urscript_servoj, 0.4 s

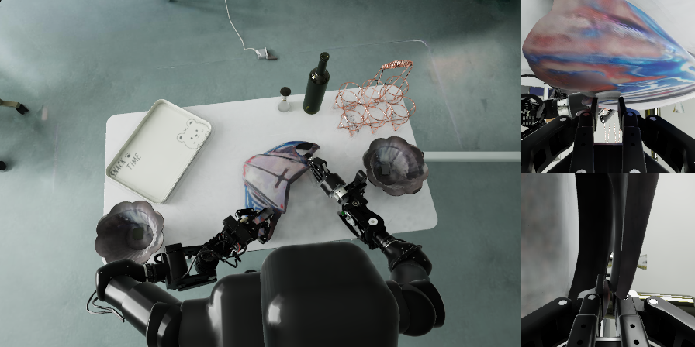R joints 18 -11 44 55 -52 6 23, 478 -145 66, 86 47 -19, 19 6 98, 10. L joints -27 32 -5 -111 131 -3 27, 277 26 97, 55 -68 -49, 77 63 -1, 26. Camera 74 49 1166, 31 -1 -95, -8 -100 -1
servoj([0.3212, -0.1877, 0.7681, 0.9655, -0.9146, 0.0968, 0.3974]) # right
rq_move(226) # right
servoj([-0.4732, 0.5626, -0.0881, -1.9451, 2.2940, -0.0467, 0.4649]) # left
rq_move(178) # left

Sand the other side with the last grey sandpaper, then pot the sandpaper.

servoj([0.3159, -0.1911, 0.7628, 0.9603, -0.9146, 0.0967, 0.3820]) # right
rq_move(255) # right
servoj([-0.4423, 0.5845, -0.1165, -1.9204, 2.2526, 0.0150, 0.4591]) # left
rq_move(255) # left
